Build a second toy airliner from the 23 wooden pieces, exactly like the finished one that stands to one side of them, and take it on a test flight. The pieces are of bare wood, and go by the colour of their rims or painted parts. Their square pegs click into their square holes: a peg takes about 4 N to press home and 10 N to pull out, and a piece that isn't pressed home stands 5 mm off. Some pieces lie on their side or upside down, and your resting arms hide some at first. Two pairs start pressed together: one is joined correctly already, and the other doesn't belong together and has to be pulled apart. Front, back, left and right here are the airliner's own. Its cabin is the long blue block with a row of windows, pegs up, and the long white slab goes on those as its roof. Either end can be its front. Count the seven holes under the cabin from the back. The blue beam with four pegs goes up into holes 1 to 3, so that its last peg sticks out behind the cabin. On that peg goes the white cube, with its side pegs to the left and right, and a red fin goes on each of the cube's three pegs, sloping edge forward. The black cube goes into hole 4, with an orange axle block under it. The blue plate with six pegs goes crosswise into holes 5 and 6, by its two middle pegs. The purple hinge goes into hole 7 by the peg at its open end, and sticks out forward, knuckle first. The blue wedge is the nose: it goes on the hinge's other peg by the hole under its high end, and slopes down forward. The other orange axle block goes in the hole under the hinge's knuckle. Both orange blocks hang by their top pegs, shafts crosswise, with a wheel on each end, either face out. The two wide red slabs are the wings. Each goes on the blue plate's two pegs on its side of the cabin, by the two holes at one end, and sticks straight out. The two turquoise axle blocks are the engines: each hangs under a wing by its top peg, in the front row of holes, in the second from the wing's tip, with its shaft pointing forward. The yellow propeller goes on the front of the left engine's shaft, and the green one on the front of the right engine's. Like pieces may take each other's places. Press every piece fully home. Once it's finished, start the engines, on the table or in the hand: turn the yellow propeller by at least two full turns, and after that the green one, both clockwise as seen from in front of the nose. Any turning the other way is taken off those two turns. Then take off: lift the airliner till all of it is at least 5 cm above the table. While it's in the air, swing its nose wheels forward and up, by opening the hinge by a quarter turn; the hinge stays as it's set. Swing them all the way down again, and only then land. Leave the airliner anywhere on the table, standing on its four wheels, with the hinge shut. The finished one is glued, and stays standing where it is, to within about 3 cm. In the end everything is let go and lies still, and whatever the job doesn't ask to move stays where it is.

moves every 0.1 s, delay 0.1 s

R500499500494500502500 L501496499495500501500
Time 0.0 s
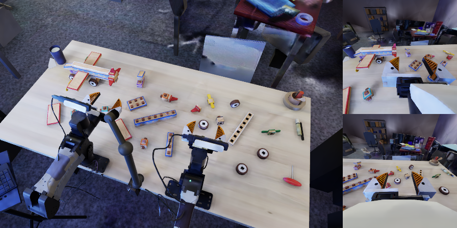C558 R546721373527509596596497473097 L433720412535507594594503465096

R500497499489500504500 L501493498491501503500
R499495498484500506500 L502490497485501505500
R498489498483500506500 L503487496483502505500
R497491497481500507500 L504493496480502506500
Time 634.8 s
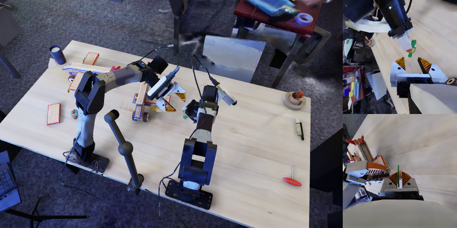C558 R525732393467582547572554456015 L517726403571563468430556455058

R489479517511491508490
R490479516510492507490
R491479513509494506490
R492479511508495505490
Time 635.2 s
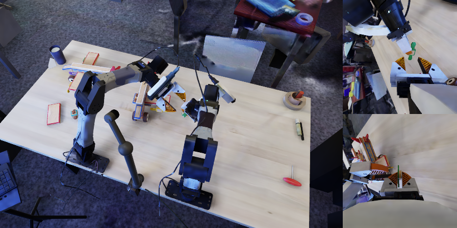C558 R523732396461579548572558462015 L517726403571563468430556455058

R493480508507496505490
R494481508506497504490
R494482507506497504490
R495482507506497504490
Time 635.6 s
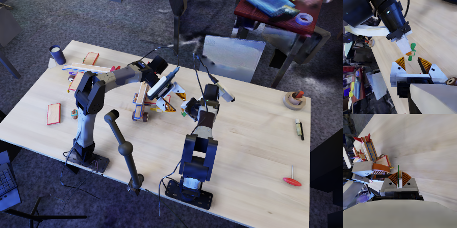C558 R523731397460578549572559464015 L517726403571563468430556455058

R495485506505497504490
R496490503503498503490
R497494501
R498498500
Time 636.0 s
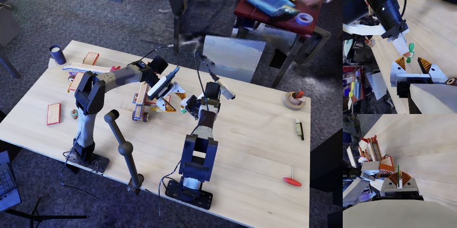C558 R522727399457574551571563468015 L517726403571563468430556455058

hold
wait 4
L503501499
L506502498
L508503497
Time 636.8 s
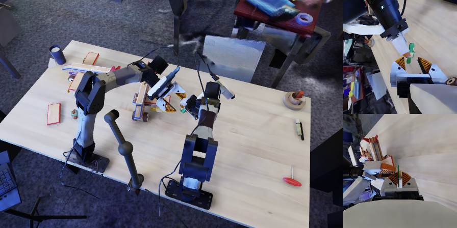C558 R521726399456574551570564469015 L518727403571563468430555455058

L509504498
L508504498
L508504499
L506503500
